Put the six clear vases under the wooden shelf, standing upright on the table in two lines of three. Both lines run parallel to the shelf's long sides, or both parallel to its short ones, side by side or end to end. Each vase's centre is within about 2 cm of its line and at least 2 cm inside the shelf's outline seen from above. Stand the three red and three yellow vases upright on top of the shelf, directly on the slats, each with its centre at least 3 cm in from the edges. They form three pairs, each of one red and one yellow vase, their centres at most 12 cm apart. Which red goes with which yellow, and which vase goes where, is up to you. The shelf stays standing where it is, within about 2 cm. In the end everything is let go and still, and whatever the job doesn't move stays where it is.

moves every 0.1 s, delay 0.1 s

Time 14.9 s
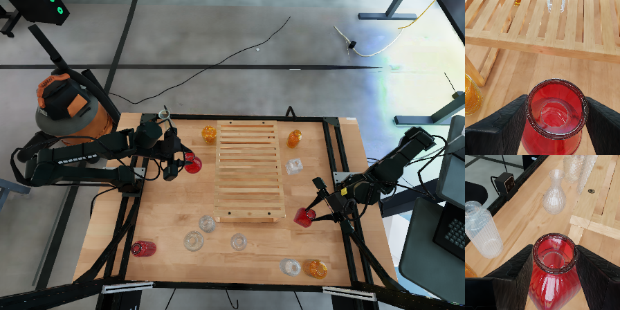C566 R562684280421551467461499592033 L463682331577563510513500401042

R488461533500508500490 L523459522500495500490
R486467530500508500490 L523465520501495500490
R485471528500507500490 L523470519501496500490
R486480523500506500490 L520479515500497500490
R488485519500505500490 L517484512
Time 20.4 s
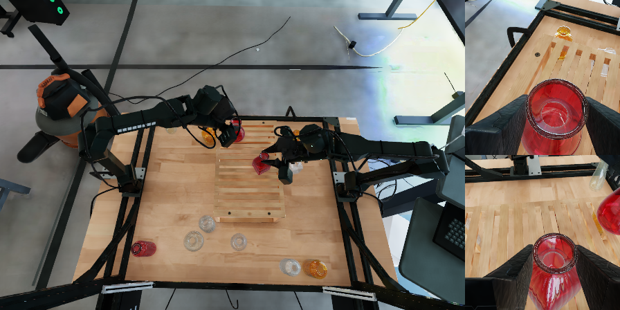C566 R525669325415551512513500599033 L505668357573563527534501406042

hold
R500501500500500500523 L500500500500499500521
R500500500500500500523 L500499500500499500521
R500500500500500500518 L500500500500500500517
hold
hold
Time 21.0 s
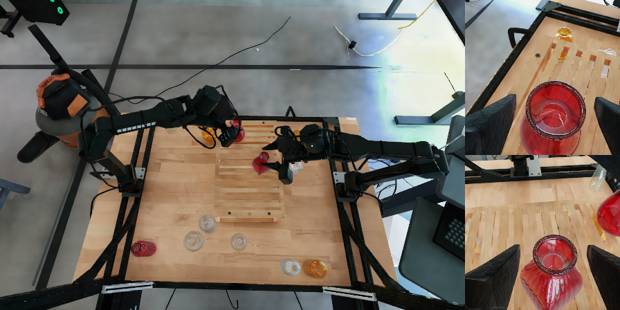C566 R525669325414551512513500599055 L505668357573563528535501406061

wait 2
R505497499 L496497498
R509495498 L491494497
R515490498 L485490494
R519488498 L482488493
R523484497500500499525 L478485492500500500518
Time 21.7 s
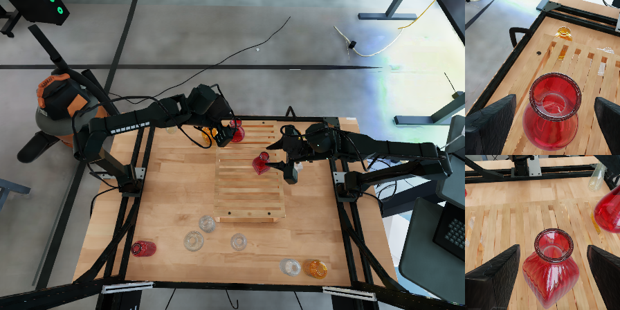C566 R529666324415551512513500599055 L501665355573563528535501406061

R526483496500500499525 L475483491500500500518
R520481502500504503515 L478482495500504501511
R513480507500508506500 L483482500500508501500
R506488506500506504500 L491488501500505500500
R502495502 L498496500
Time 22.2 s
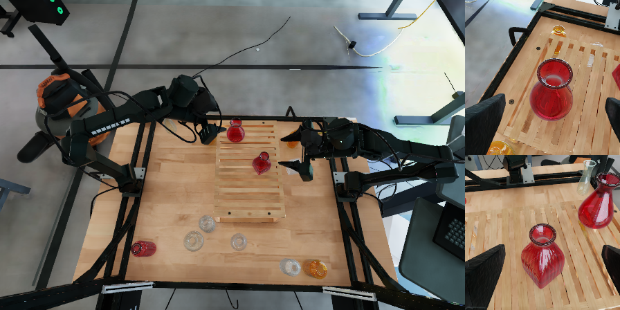C566 R538657325413547517520500598079 L491656353574563523529500404078

hold
hold
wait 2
L500502498501502501500
L501506490501506503500
L501512481502510505500
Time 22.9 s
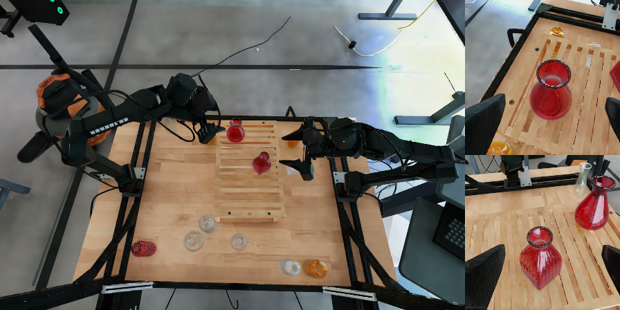C566 R538657325413547518520500598079 L491656353574563522527501404078

L501518470503516507500
L500523462504521509500
L498527454505526510500
L494529447506530510500
L488532442506534511500
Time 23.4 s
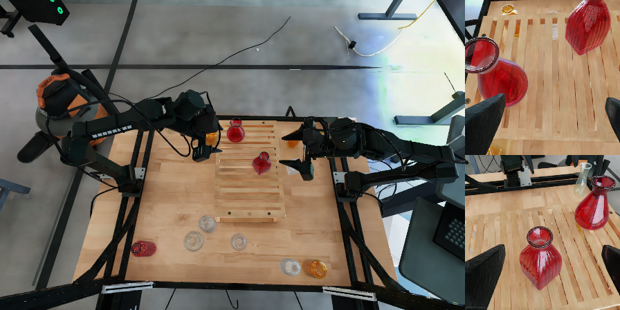C566 R538657325413547518520500598079 L490666335569573501493509401078

L482533438506537510500
L477532437505539509500
L470531436504541509500
L463530437503542508500
L458529439502543507500
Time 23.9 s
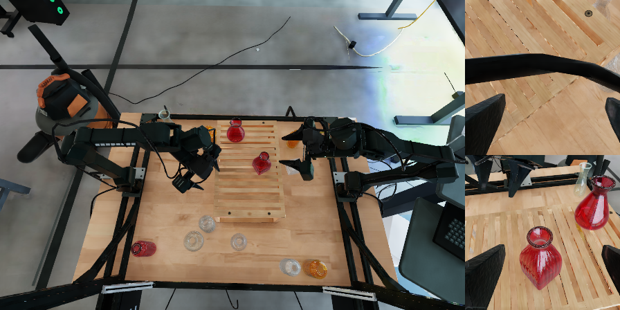C566 R538657325413547518520500598079 L478681304545583468431510428078

L453526443500543505500
L449522449498542505500
L447518455496540504500
L447515461495538503500
L448513468494535503500
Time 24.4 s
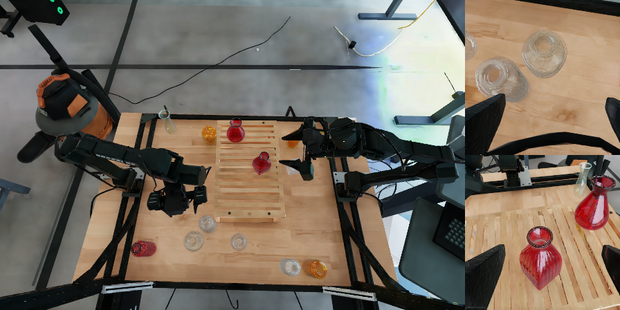C566 R538657325413547518520500598079 L454692278505584446400501493078

L450509474493532503500
L454506479493528502500
L459505483493525502500
L465504488494521502500
L472502492495516502500
